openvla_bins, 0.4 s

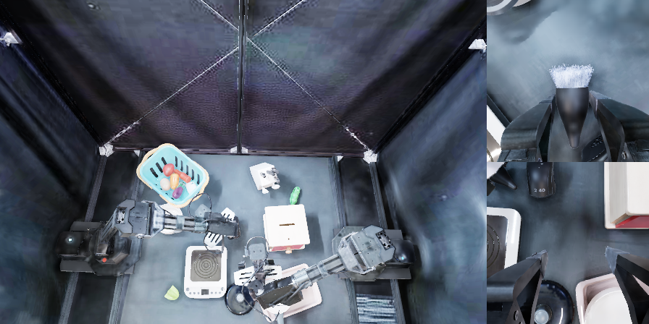R 37 345 1073, -9 -16 98, 99 -9 8, 61. L -124 260 1221, -41 16 90, 53 -76 38, 34. Camera 1240, 3 -44 -90

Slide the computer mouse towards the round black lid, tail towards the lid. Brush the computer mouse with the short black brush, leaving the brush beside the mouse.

128 128 128 128 128 128 255 128 128 129 128 128 128 66
